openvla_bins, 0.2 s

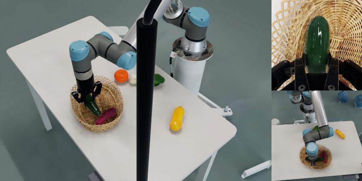R -213 53 1281, 0 69 72, 84 -39 37, 44. Camera 1012, 0 -69 -73

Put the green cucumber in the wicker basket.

128 129 129 128 128 128 14
